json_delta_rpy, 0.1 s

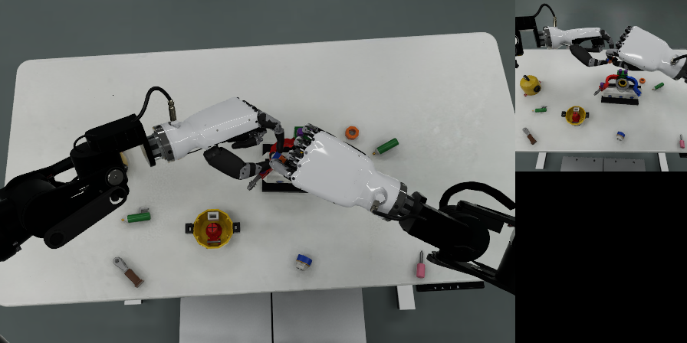R 371 -8 311, 17 67 -72, 20 69 69, 8, tips -41 132 185, -46 164 204, -49 122 151, -69 128 142, -89 134 133. L 385 0 306, -39 -82 -42, 76 -54 36, 18, tips 37 101 197, 41 155 210, 44 111 155, 65 115 148, 87 119 142. Camera 158 27 959, 30 0 -95, 0 -100 0

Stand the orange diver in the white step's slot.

{"right": {"grip": 0.00}, "left": {"position": {"x": 0.5, "y": 0.0, "z": 0.0}, "grip": 0.39, "thumb": {"thumb_x": -0.1, "thumb_y": -6.5, "thumb_z": 0.8}, "index": {"index_x": 0.1, "index_y": 7.3, "index_z": 0.8}}}
